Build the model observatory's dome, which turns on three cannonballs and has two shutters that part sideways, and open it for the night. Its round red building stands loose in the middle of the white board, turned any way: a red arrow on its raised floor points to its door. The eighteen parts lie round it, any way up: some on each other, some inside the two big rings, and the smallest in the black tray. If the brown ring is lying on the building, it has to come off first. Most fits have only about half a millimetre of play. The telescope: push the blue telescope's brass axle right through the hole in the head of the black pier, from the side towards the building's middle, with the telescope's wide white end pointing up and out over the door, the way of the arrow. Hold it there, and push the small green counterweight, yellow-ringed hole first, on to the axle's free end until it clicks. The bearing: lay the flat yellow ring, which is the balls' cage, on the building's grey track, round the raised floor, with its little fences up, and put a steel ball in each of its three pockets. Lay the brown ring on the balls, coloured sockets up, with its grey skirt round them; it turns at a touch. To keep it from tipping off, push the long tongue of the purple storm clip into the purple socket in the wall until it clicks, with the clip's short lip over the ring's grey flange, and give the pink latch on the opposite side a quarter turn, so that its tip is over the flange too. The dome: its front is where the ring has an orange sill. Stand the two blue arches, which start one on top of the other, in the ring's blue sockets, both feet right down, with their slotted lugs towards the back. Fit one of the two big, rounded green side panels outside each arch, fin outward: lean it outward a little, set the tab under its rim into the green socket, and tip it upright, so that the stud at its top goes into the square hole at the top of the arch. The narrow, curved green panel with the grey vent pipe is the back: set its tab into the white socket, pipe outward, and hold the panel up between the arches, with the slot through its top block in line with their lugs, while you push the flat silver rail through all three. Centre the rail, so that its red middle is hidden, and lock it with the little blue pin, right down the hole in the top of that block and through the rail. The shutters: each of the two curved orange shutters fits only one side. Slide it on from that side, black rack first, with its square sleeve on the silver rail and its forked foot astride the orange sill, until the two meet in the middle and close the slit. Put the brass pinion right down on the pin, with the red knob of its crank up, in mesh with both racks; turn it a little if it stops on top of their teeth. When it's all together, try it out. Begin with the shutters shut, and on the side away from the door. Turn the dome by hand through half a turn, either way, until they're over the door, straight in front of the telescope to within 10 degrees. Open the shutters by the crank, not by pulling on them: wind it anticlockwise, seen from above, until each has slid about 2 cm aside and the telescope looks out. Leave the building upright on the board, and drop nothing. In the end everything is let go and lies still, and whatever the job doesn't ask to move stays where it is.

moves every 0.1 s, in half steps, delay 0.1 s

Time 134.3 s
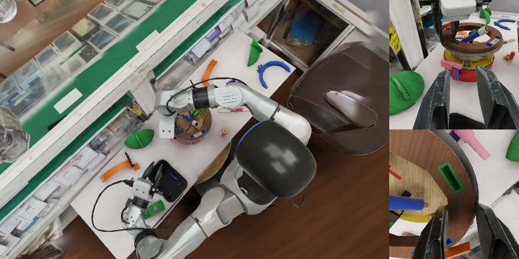C576 R477707310502600501400502506024e522651309 L468692269535517592593499464022e476653210

R500512502
R500514502
R500512502
R498512502
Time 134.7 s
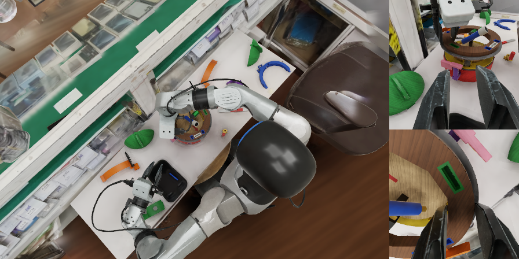C576 R477710310501600501400501506024e522653308 L468692269535517592593499464022e476653210

R498512502
R500510502
R501506504
hold
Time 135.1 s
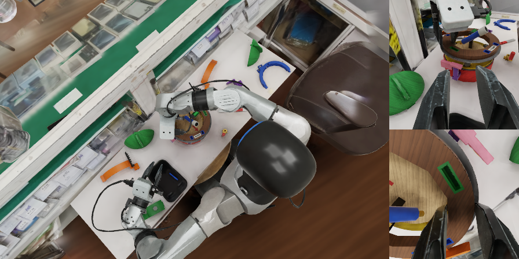C576 R477711310501600501400501506024e522654308 L468692269535517592593499464022e476653210

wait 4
R500502500
hold
hold
R500502500
R500504500
R500504500
R500504500
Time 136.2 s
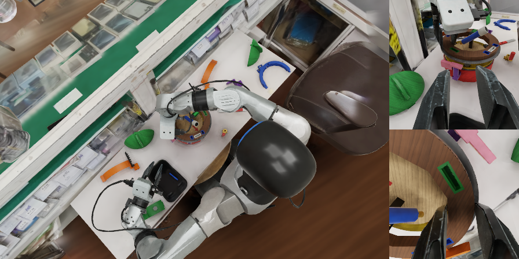C576 R477712310501600502400501506024e522655308 L468692269535517592593499464022e476653210

R500504500
R500504500
R500508500
R500510500
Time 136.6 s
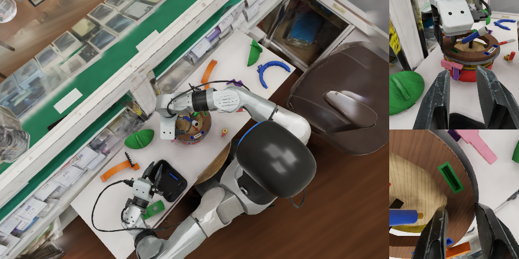C576 R477713310501600502400501506024e522655308 L468692269535517592593499464022e476653210

R500510500
R498508500
R498506500
hold
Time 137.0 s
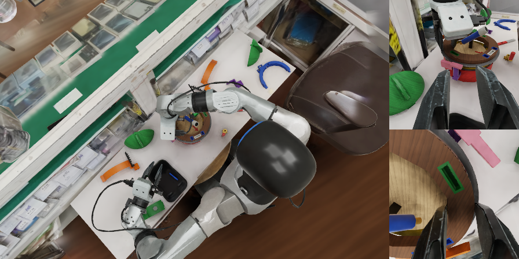C576 R477715310501600502400501506024e522656307 L468692269535517592593499464022e476653210

hold
hold
hold
R500502500500500500514
R500500500500500500509
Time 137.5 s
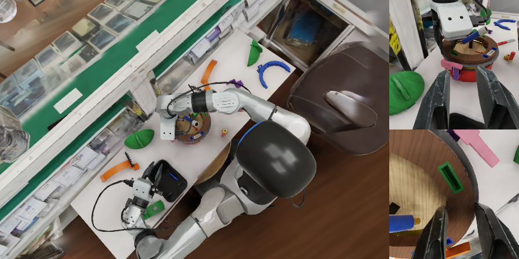C576 R477715310501600502400501506025e522657307 L468692269535517592593499464022e476653210

R500500500500500500507
hold
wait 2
R500488500
R500478500
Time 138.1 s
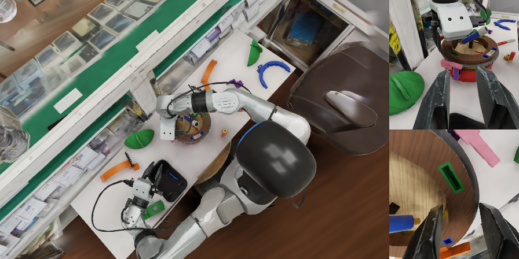C576 R477715310501600502400501506033e522656307 L468692269535517592593499464022e476653210

R500462498
R499450496
R499464494
R501482494
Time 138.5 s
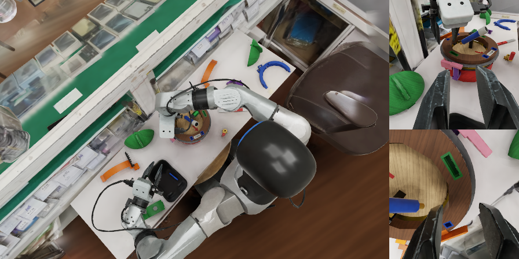C576 R477709311501600503400501506033e522653308 L468692269535517592593499464022e476653210

R499494494
R499496494
R497496496
R497494496
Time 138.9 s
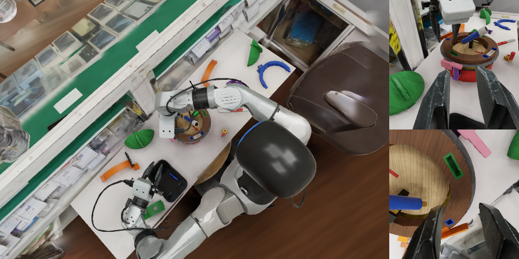C576 R477708311502600503400502505033e522652308 L468692269535517592593499464022e476653210

R498496498
hold
hold
hold
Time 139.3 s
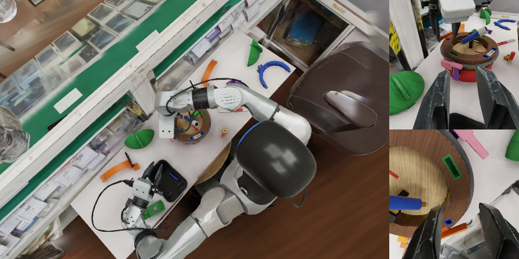C576 R476707310501600502400501506033e523651309 L468692269535517592593499464022e476653210

R509486517494510501506
R519472533486518503506
R544476561474534505500
R561486576465544507500
R580504578461550508500
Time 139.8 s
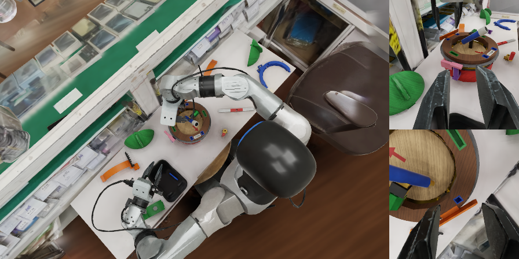C576 R482703320498600493403500522038e529649316 L468692269535517592593499464022e476653210

R583512570461546510500
R587518561467544510500
R588520556470540512500
R593522549474538513500
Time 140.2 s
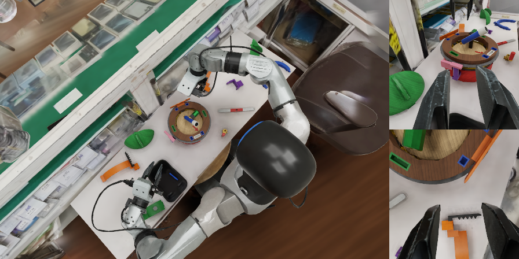C576 R499706336488596474416504553038e546651329 L468692269535517592593499464022e476653210

R594524545478536514500
R597524540484532513500
R597526536486530513500
R598528534492528514500
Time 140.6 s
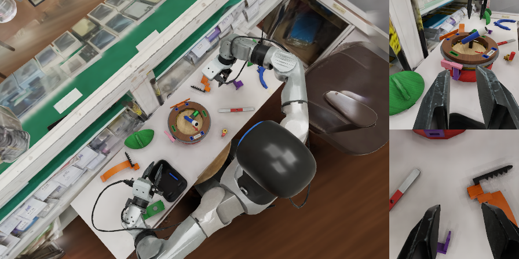C576 R519711347476591468432507573038e564654332 L468692269535517592593499464022e476653210

R600530534496526513500
R592526533502522512500
R583524529504516511500e552522484
R568522524506512509500e540522486
